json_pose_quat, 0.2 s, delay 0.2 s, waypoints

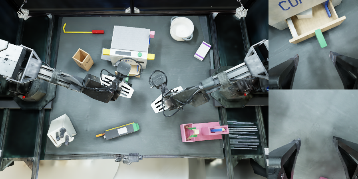R -67 -145 38, 21 7 -98, 50 -87 4, 60. L 24 57 51, 51 -18 -84, -44 -89 -7, 60. Camera -236 -4 906, 25 0 -97, -1 -100 0
{"right": {"position": [-0.067, -0.145, 0.038], "rotation": [0.010, -0.960, -0.257, -0.109], "gripper": 0.060}, "left": {"position": [0.024, 0.057, 0.051], "rotation": [0.029, 0.932, -0.228, 0.279], "gripper": 0.060}}

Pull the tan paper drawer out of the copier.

{"right": {"position": [-0.067, -0.144, 0.038], "rotation": [0.010, -0.960, -0.257, -0.110]}, "left": {"position": [0.013, 0.038, 0.060], "rotation": [0.020, 0.919, -0.110, 0.379]}}
